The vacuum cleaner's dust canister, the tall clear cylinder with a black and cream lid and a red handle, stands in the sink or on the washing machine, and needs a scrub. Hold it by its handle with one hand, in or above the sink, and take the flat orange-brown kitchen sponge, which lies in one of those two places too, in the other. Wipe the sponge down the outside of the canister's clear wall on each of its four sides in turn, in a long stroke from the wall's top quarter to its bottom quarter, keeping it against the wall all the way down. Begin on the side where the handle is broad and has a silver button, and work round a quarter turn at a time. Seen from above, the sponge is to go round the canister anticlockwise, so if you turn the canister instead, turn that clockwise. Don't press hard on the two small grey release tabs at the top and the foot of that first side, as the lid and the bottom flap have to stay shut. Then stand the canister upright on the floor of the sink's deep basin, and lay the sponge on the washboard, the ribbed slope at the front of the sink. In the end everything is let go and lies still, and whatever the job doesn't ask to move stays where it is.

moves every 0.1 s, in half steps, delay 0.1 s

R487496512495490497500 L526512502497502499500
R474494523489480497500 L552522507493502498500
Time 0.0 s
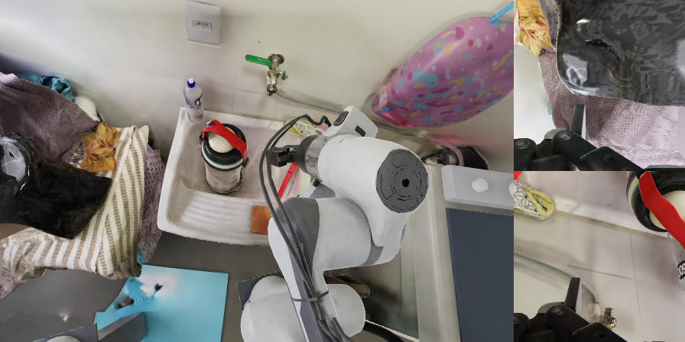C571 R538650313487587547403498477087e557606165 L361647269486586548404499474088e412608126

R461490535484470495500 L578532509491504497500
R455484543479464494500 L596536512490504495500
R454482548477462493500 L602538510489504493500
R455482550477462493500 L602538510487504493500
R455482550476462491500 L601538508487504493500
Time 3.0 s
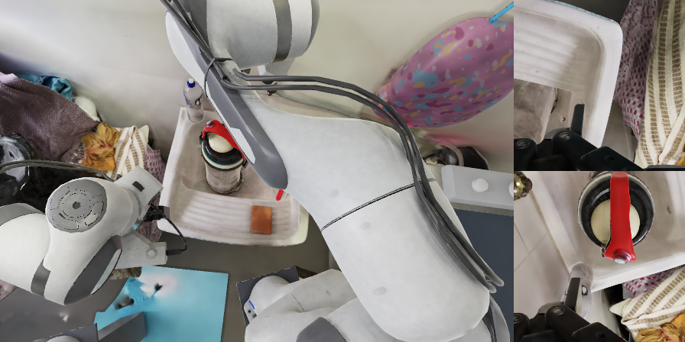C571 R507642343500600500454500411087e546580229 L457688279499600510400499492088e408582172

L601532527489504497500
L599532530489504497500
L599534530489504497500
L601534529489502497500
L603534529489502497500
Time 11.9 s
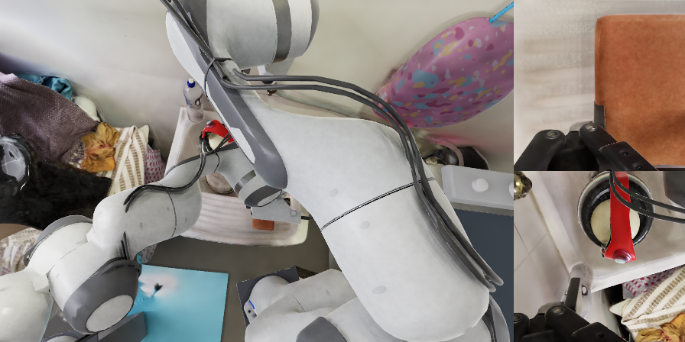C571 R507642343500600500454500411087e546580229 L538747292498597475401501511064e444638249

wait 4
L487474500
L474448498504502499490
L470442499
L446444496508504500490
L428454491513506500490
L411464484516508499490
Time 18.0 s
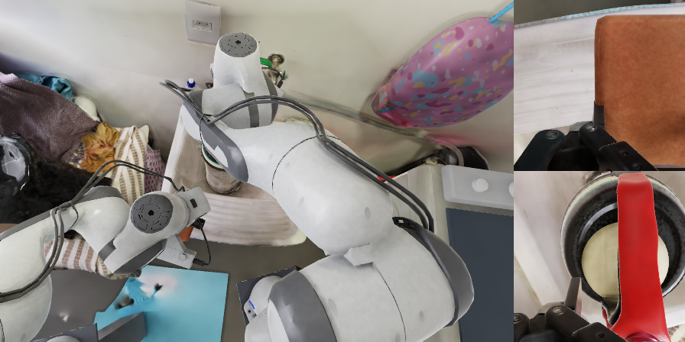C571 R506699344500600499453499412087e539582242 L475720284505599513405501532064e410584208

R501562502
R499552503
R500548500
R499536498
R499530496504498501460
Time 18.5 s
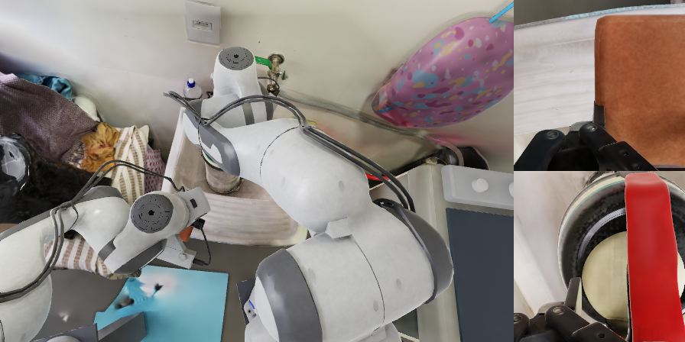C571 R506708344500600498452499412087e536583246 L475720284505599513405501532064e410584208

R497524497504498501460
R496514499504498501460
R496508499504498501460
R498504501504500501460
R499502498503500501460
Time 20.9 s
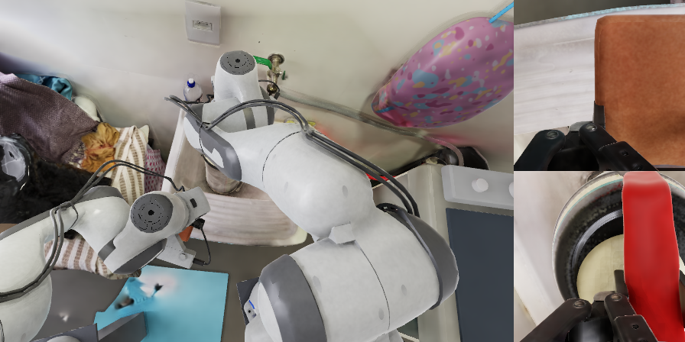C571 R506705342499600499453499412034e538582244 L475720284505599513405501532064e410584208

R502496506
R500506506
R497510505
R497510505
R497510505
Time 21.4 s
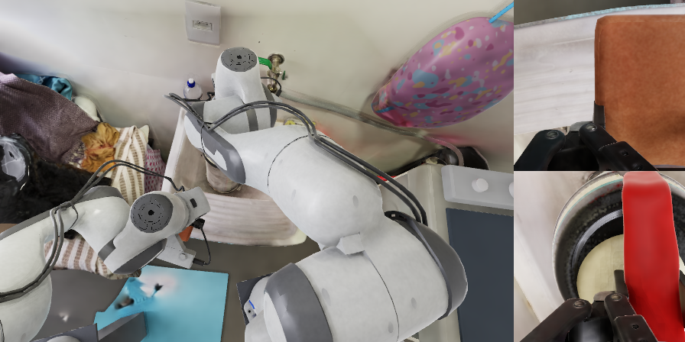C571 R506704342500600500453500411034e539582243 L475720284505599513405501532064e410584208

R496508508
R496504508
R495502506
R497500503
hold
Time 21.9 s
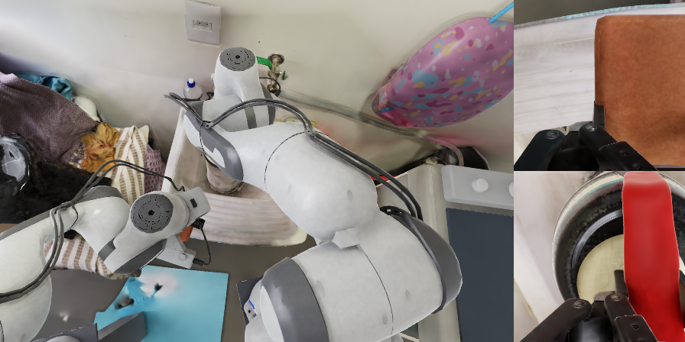C571 R506705343500600499453499412034e538582244 L475719284505599513405500532064e410583208

hold
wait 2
R499474496 L515484502
R501450496 L530468503502502499490
R503420491 L539458505504504499490
R505398484 L541456504506504498490
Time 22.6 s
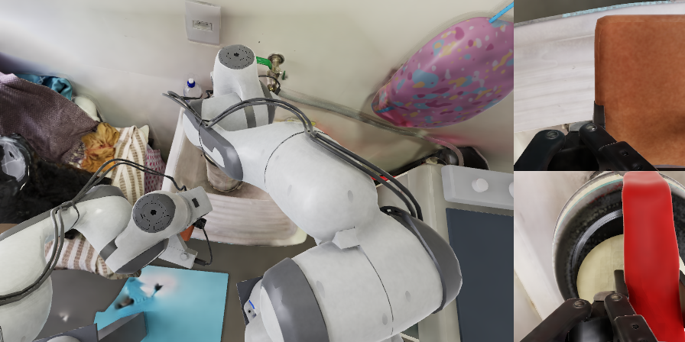C571 R506702344501600500453500412034e539582242 L478717284505599514406500534064e410583207

R506386477 L540460502505504496490
R505410475 L529472499
R505412475 L529474497503500497490
R505414475 L531474499505502496490
R505408475 L535470499507502496490
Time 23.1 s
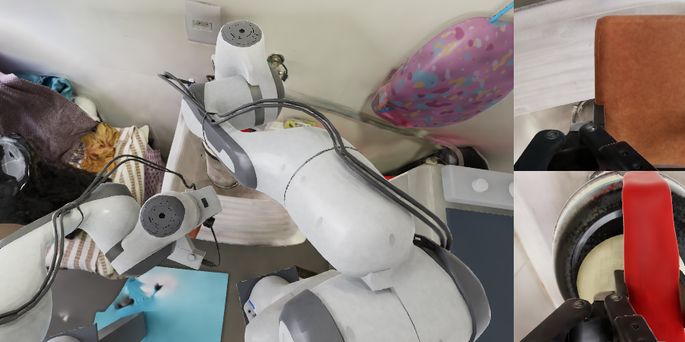C571 R507685342500600500453500412034e543580234 L483710286506598519407499536064e410583204

R504426480 L529476497505502496490
R503420482500496500490 L531472499505502496490
R503414482500492500490 L534470502506502494490
R503414482500490500490 L536468501506502494490
R502420485500476500490 L543462503508502493490
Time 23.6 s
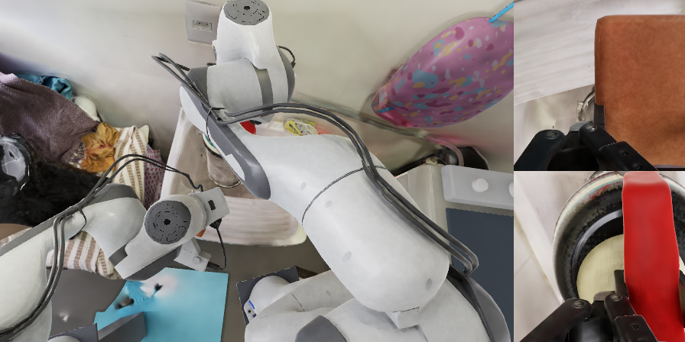C571 R508670340500600500453500412034e546580229 L488705286509597523408499539064e411582201

R502430487499460503490 L549456504510504493490
R502438487498448501490 L556450504512504492490
R504444486498442501490 L556448506512506492490
R506446486498440501490 L557448507514506491490
R510446486499440503490 L555448510514506491490
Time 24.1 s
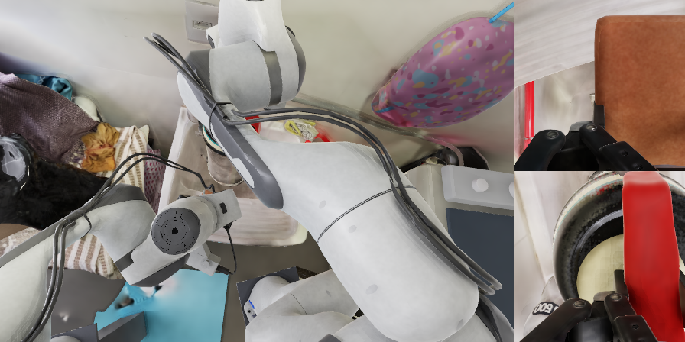C571 R508659338501600501477501403034e548580225 L497695287513595529410499544064e411582198

R516448485499438503490 L555448510514506491490
R522448483499438503490 L558450511513504490490
R525452480499438503490 L557454514513504490490
R526456477499438503490 L556460518512504490490
R530460474499438503490 L550474526510502491490
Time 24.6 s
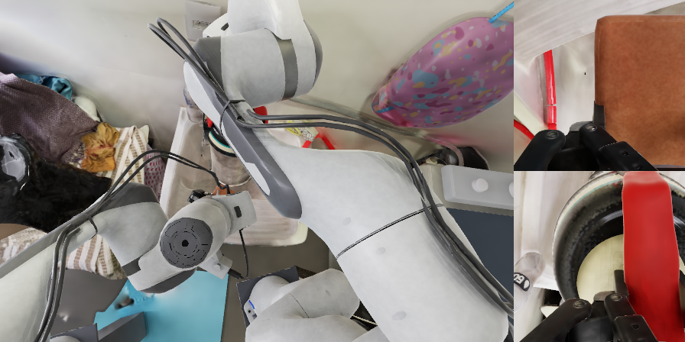C571 R513651335500600500512500401034e551580221 L505685288517592536412498548064e411581196

R532464473499438503490 L546486532506500492490
R533468471499438503490 L543500539501500491490
R533472471499438503490 L543510543498498492490
R532474469499438503490 L536514535498498492490
R532476469499436503490 L527516527496498493490
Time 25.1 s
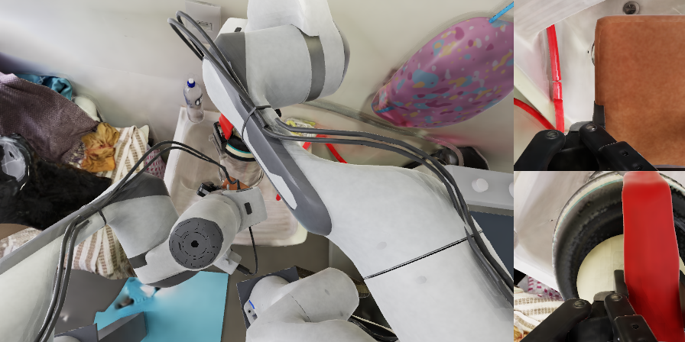C571 R520646331501600500545499411034e556581217 L510682293519590540413497549064e412582199

R530480470499440503490 L519514519496498493490
R525484471499446504490 L515512514496496495490
R519488473499452504490 L512510513
R509492481499464504490 L512508511
R503494482499470504490 L509508510
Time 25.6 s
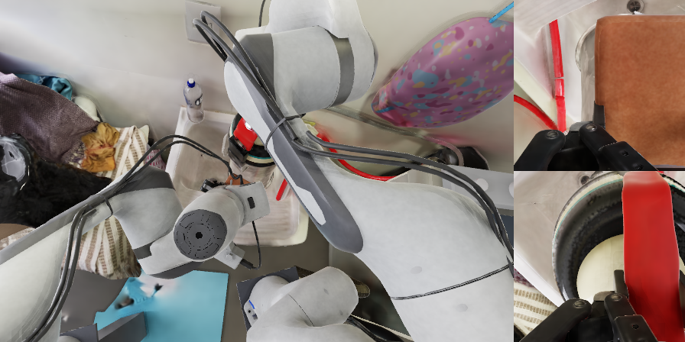C571 R526642327501600499568499427034e560582213 L511683295520590539413498549064e412583203

R502494485499472503490 L508508506
R503494484499470503490 L507504502
R505494484499470503490 L506502498
R506492486499468504490 L506498498
R502494487499474504490 L503498497
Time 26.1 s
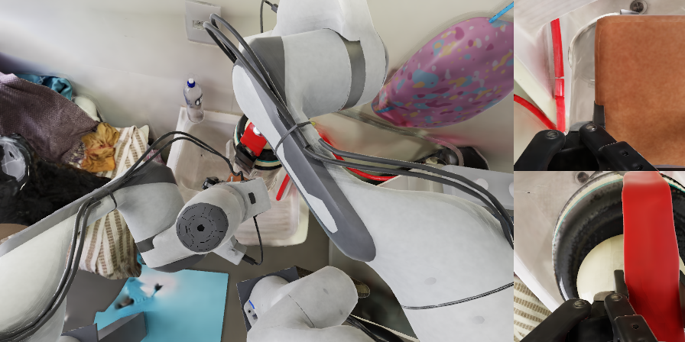C571 R529641325501600499577498436034e562582212 L512684296521590538412500548064e412583205

R499496490499480504490 L499498498
R493498492501486504490 L498498501
R489500493501488502490
R490500495501490502490
R488500495499490503490
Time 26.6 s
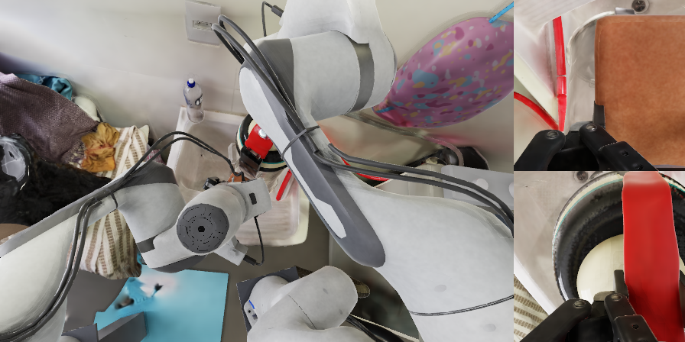C571 R530641324501600499580498439034e563583211 L513684296521590538412500548064e412583205

R491498497499492503490
R493498498499494503490
hold
hold
hold
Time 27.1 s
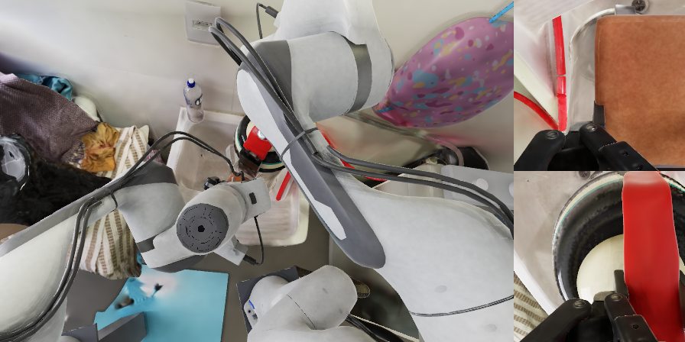C571 R529641324501600499582499443034e564583211 L513684296521590538412500548064e412583205

hold
hold
hold
hold
hold
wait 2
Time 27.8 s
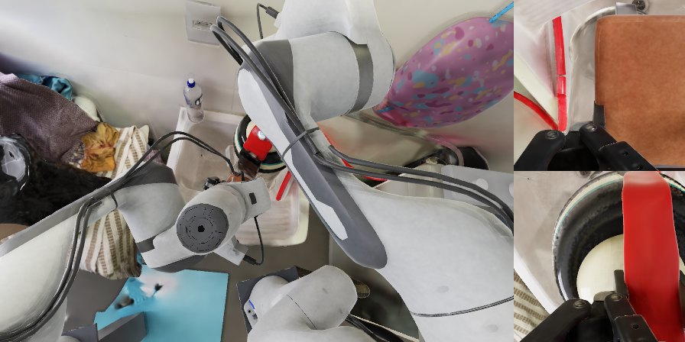C571 R528641324500600499582499443034e564583211 L512684296521590538412500548064e412583205

hold
hold
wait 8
L502498506
L504494511
L507490517
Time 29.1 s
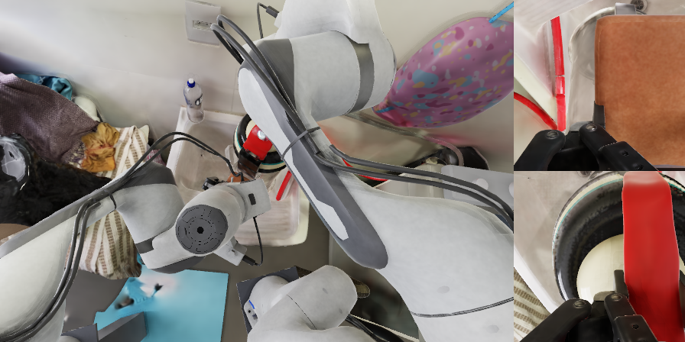C571 R528641324500600499582499443034e564583211 L512684296521590538412500548064e412583205

L508488520
L513490523
L518496524
L520508525
L523520526
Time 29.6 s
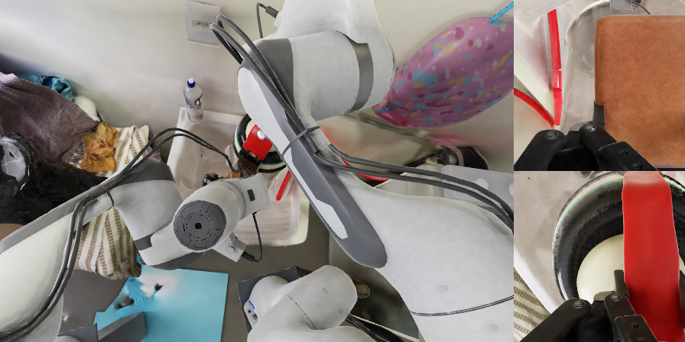C571 R528641324500600498582499443034e564583211 L512682298521589540412499548064e412583206

L525534526
L527542527
L531564526
L536582527
L537596526496498495490
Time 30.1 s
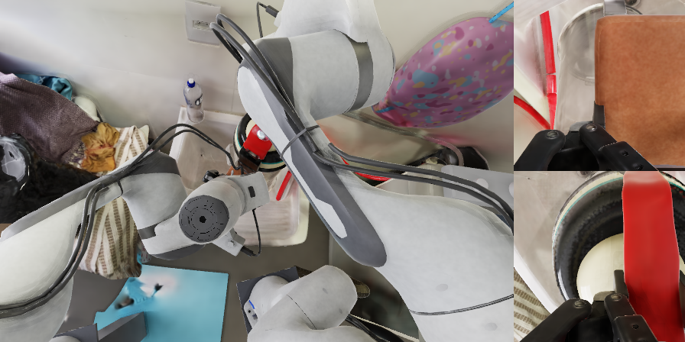C571 R528641324500600499582499443034e563583211 L512689301520590540413497549064e413586213

L538604528496498495490
L539606530496498495490
L539604530496496495490
L539602532497496497490
L539602532
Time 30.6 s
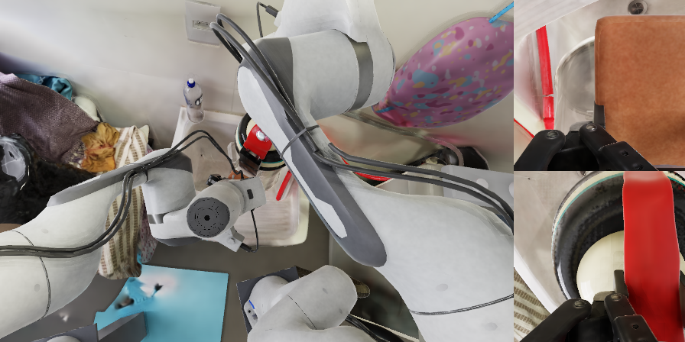C571 R528641324500600499582499443034e563583211 L514707304520590539413498550064e417592225

L538600534
L538602534
L538604536
L537602537
L536590535
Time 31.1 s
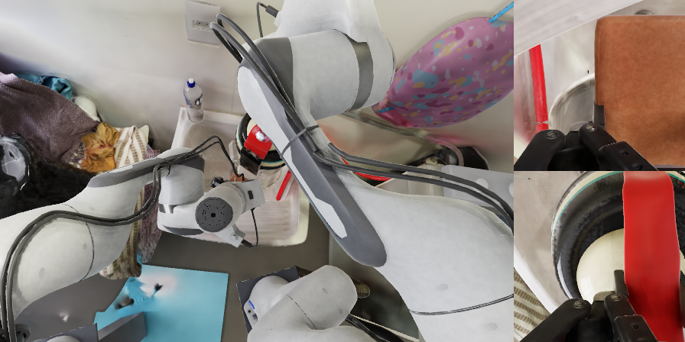C571 R528641324500600499582499443034e563583211 L516724307520590538413499550064e423600234

L535576533
L519536507
L504498478
L488470455
L481464453
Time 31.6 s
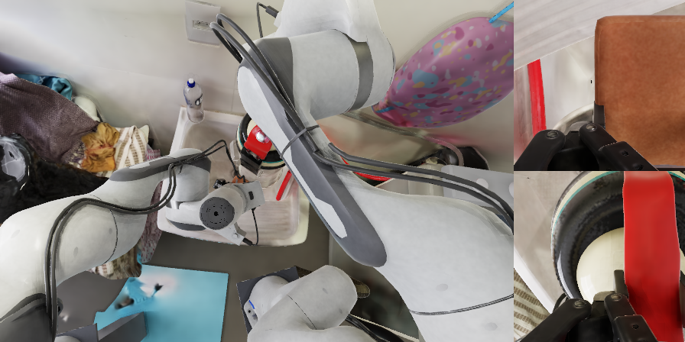C571 R528641323500600498582499443034e563583211 L518731307522590537413500550064e426604237

R501500502501518502490 L473454448
R500500500501534502490 L468448445
R502500499499548503490 L467444441
R502500499499554503490 L468440437
R500502500498558501490 L469436441498494501490
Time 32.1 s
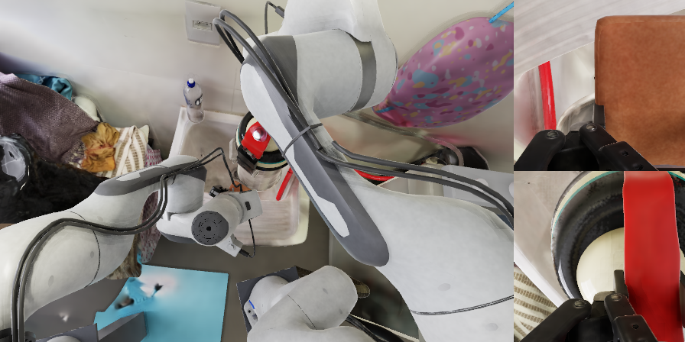C571 R528641323497600497570499428034e563583211 L515722299522589539414499551064e423597229

R500502500498560501490 L469432447498494501490
R498504501498560501490 L471428461
R498504501498560501490 L474424470
R498504501499560503490 L478424482
R498506501501560502490 L481424487498498507490
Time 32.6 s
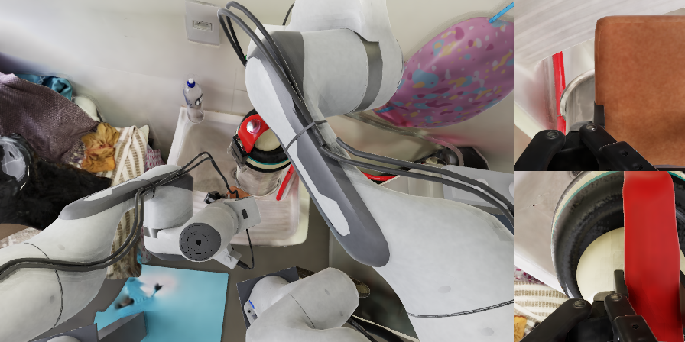C571 R528640322494600496539498408034e561582209 L513708294524589539413502549064e418589218

R498506501501560502490 L484424490498498507490
R498508501501560502490 L487424492498498507490
R497508503503560503490 L489426493498498507490
R497508503504560505490 L489426493498498507490
R497508503506560505490 L492432496497498505490
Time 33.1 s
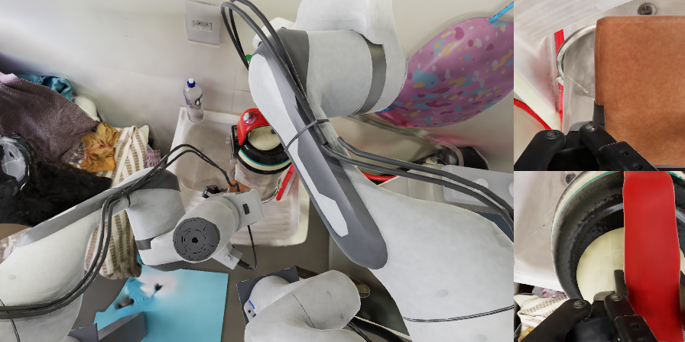C571 R528640321492600496504496400034e559582208 L512693294524589539413501549064e414584209

R498506501506562505490 L498436501497498505490
R498506501508562504490 L504452507495498506490
R499504498508562504490 L510468513495498506490
R499504498508560504490 L518480517495498504490
R499506498508560504490 L520490519493498504490
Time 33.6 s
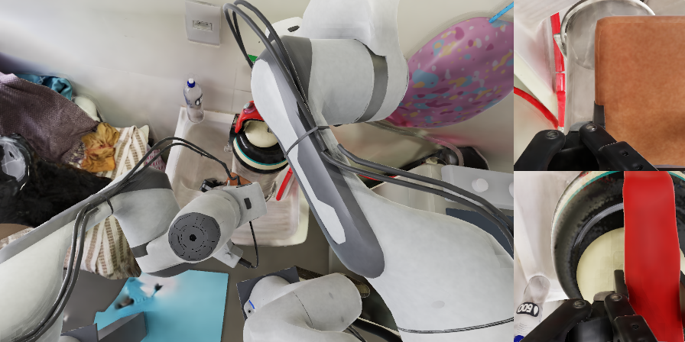C571 R527641321489599499467495406034e558583205 L511683296523588541413500549064e412583203

R499506498509544503490 L524502522492498502490
R500506500509528503490 L527512527492500502490
R501506502509516501490 L530532528492500502490
R501504502507510502490 L528548531492500502490
R498504501504506501490 L528572529494500502490
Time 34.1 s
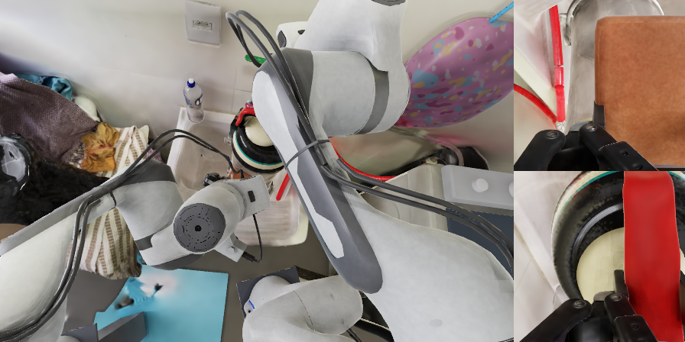C571 R528641322488599503452497412034e557583202 L513684299522589540413499549064e413584207

R497504497504506501490 L528592529
R496504495 L530602528
R498502492 L534610527495496497490
R500500492 L534610527495496497490
R500500494 L536608529497496497490
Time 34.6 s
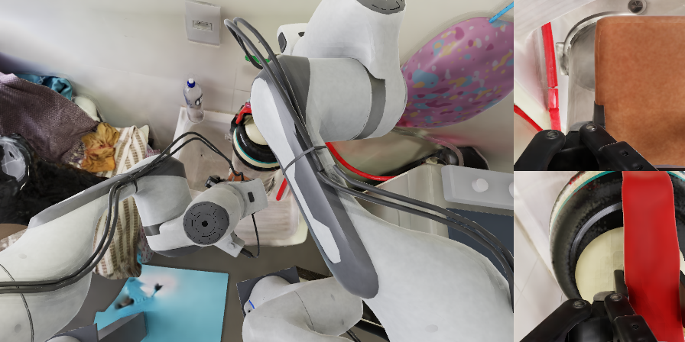C571 R527641322488599505450499414034e557584200 L513700301520590539413498550064e417588217

L535606531
L535606533
L536606535
L537606537
L537608539
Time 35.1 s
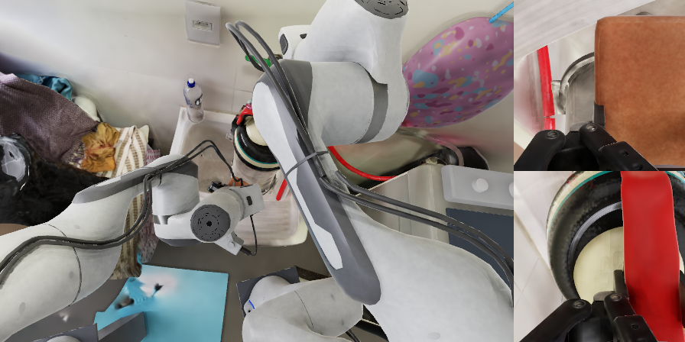C571 R528641321488599506450499414034e557584199 L514718302520590538413499550064e423595227

L537608539
L535596537
L534584535
L519542509
L503502484
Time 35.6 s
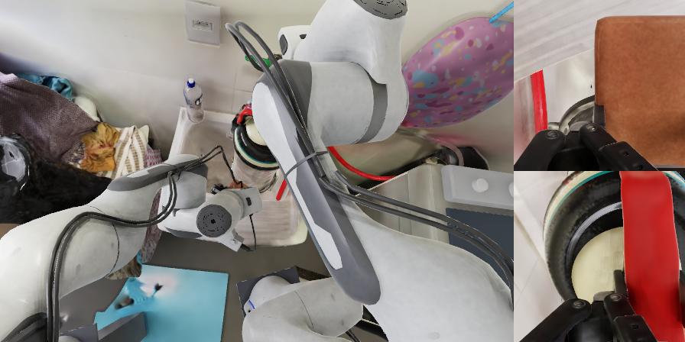C571 R528641321488599506450499414034e557584199 L516733304521591537413500550064e428602233

L490472461
L485464459
R500498506500516500490 L479450458
R501498510500532500490 L473444460
R504498511501546497490 L470440459
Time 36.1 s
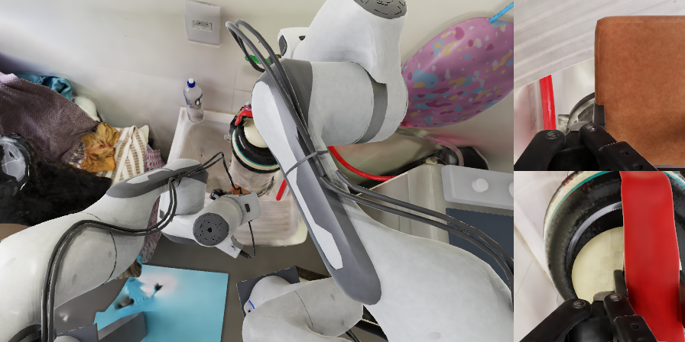C571 R526642320486599504445496417034e556584199 L515728299522590538414500550064e427599229

R506498513501554497490 L472438456
R510498513501556497490 L472436456
R511498515503558497490 L470436459
R514498517504558499490 L471436467497496505490
R514498517506560498490 L471436473498498507490
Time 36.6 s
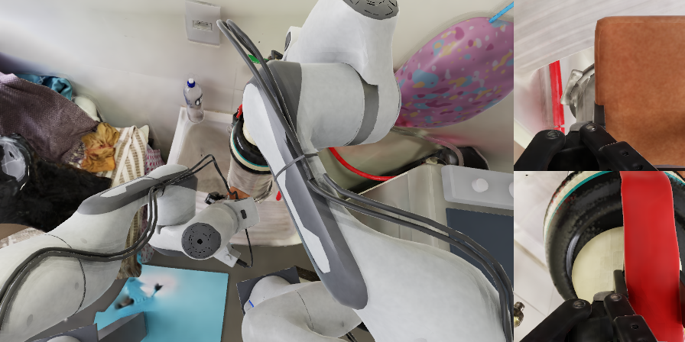C571 R525641320488599505420494441034e554584198 L513715294524589539413502549064e422591221

R514500517506560498490 L475436481498498507490
R514500517508560498490 L481434485498498507490
R514498517508558498490 L484434488498498507490
R514498517510558497490 L487434492498498507490
R514496517510560497490 L489436491498498507490
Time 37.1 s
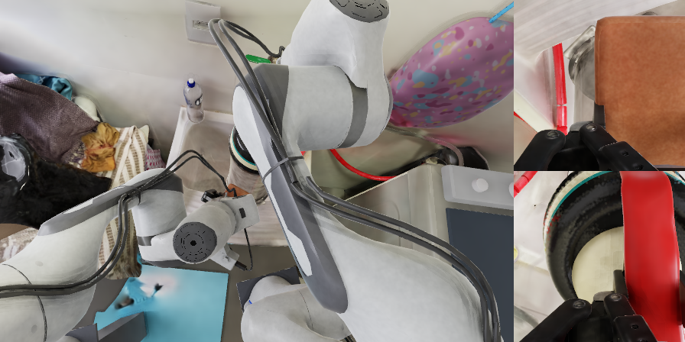C571 R524642320491599507404493474034e550584197 L511702293524589539413502549064e416586212

R515496516510560497490 L489436491498498507490
R515496516510558499490 L491440490498498507490
R517498516510552499490 L491446490495498506490
R520498517510542497490 L493456492495498506490
R520498517510538497490 L496464493495498506490
